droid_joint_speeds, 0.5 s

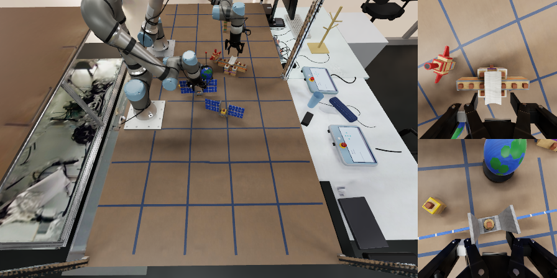R joints 89 -94 144 -146 -80 -84, 356 -201 64, 10 19 -98, 99 -14 7, 63. L joints -105 -119 -83 -67 90 -83, 615 68 151, 1 1 -100, 92 -38 1, 68. Camera 434 -1131 991, -1 49 -87, 100 -1 -1

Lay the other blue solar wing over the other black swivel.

[-0.16, -0.01, 0.05, 0.02, 0.18, -0.16, 0.75, 0.00, 0.00, 0.00, 0.00, 0.00, 0.00, 0.23]
